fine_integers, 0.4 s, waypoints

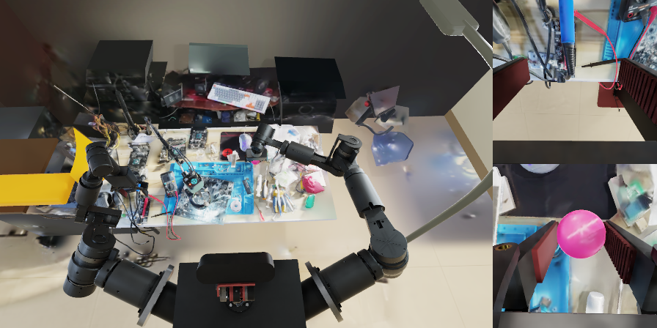R 611 -78 50, 39 -1 -92, 0 -100 1, 46. L 370 470 168, 0 1 -100, 2 -100 -1, 86. Camera -108 -28 1204, 52 0 -86, -2 -100 -1
61106,-7799,4960,30650,-34,6309,4580,37016,46989,16832,-31329,-294,52,8560

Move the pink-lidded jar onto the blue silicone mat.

55564,-3994,4925,31271,-40,3561,0,37016,46986,16836,-31329,-291,47,8560
